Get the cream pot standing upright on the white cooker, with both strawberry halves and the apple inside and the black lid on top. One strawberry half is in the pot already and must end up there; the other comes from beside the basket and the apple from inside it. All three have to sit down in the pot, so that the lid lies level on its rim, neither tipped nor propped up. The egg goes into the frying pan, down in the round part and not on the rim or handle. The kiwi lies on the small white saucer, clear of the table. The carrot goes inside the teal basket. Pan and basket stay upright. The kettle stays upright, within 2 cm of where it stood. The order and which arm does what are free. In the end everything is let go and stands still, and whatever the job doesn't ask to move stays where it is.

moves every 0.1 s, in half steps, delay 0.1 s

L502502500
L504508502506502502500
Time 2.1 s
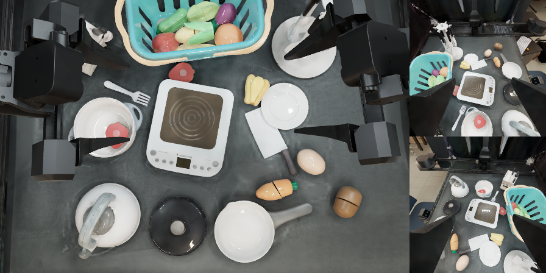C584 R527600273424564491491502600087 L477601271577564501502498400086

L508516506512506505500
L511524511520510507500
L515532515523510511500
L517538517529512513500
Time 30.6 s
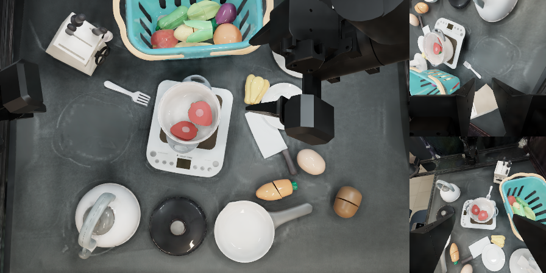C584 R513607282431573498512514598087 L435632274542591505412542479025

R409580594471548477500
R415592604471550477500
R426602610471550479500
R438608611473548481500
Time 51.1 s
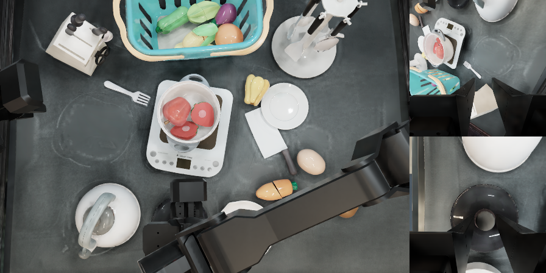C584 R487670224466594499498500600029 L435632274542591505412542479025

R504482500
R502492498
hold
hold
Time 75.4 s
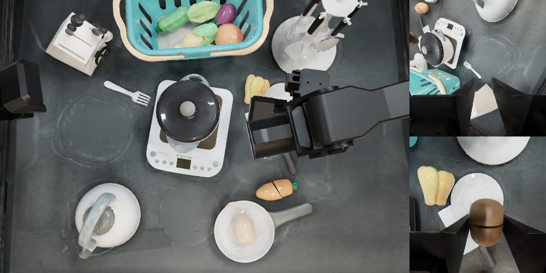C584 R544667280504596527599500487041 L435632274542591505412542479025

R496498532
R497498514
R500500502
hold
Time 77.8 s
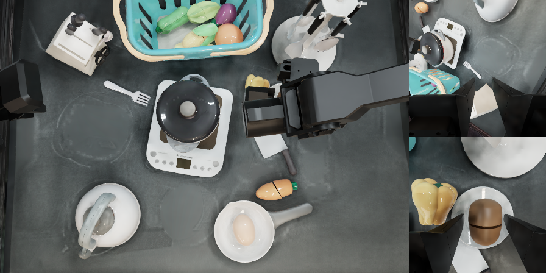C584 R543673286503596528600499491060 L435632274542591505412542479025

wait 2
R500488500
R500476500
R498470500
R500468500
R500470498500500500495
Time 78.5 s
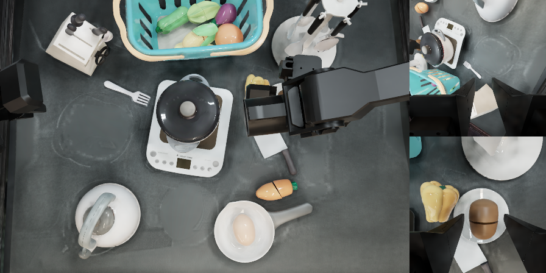C584 R543669286504596528600499491060 L435632274542591505412542479025

R500470500500500500495
R498468500500500500495
R500468500
R500480500
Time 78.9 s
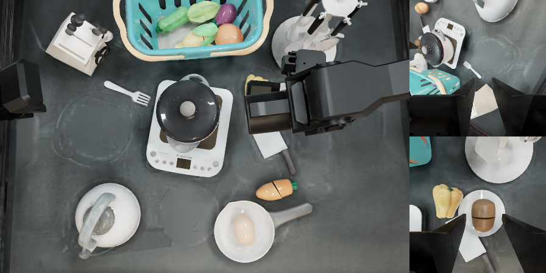C584 R542663286504596528600499491052 L435632274542591505412542479025

R500494500
R498500500
hold
R500500498500498500500
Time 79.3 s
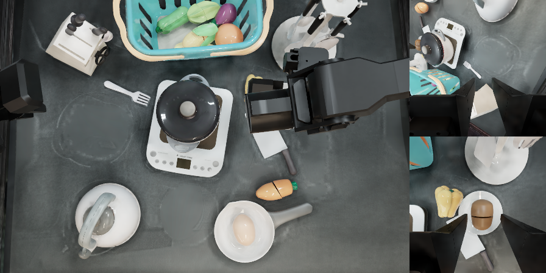C584 R543661286504596528600499491050 L435632274542591505412542479025

R496500492498492500500
R495500486496482498500
R493500480496472494500
R489500473494466494500
R488500467492460492500
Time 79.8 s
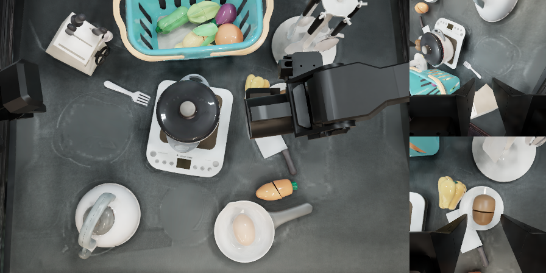C584 R542661283503596526600496504050 L435632274542591505412542479025

R488500461492452492500
R486500457492446492500
R488500453492442492500
R489500449493440490500
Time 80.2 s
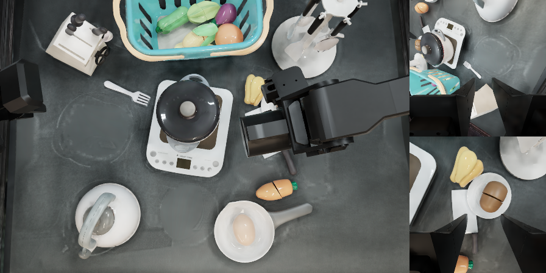C584 R539661275501598521592491537050 L435632274542591505412542479025

R491500447491436490500
R491500445490434492500
R493500444490432494500
R493498444490432494500
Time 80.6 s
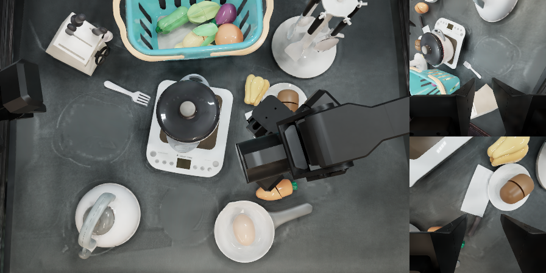C584 R538661265499599514566490574050 L435632274542591505412542479025

R495500446492434494500
R497500446492436496500
R499500448492438496500
R500498450492442496500
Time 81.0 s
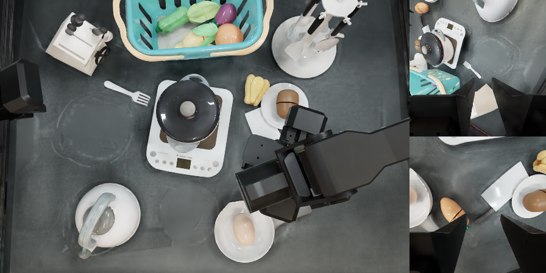C584 R537662254499600508527493596050 L435632274542591505412542479025

R500498456492448498500
R502498460494454498500
R502500466496460498500
R501500470496468500500
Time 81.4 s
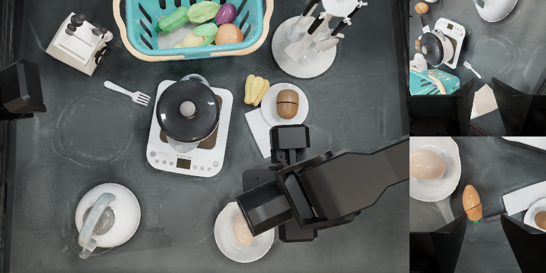C584 R537661246500600502492498600050 L435632274542591505412542479025

R501498478496478500500
R501498488498486500500
R500500496498494500500
hold
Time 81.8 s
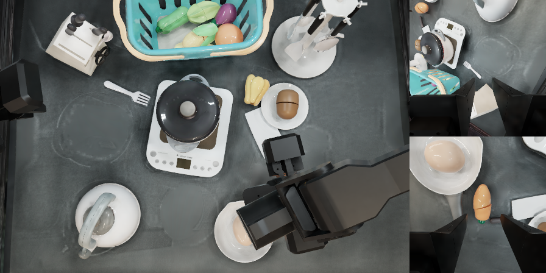C584 R538661242500600500478500598050 L435632274542591505412542479025

hold
hold
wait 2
R498516498
R496554498
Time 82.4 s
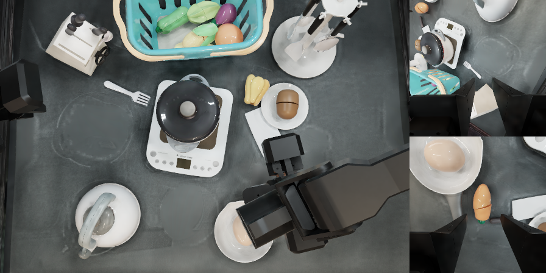C584 R538662242500600500478500598050 L435632274542591505412542479025

R498584500
R500574500
R502534500
R500506500
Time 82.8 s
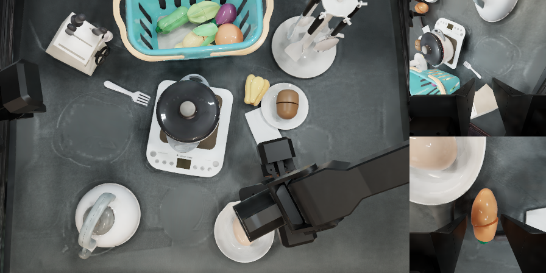C584 R537674242500600500478500598050 L435632274542591505412542479025

hold
hold
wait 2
R500500500500500500495
R500500500500500500495
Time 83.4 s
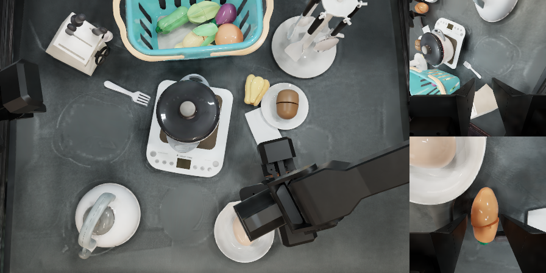C584 R538675242500600500478500598049 L435632274542591505412542479025

R500500500500500500492
R500500500500500500492
R500500500500500500492
R500500500500500500492
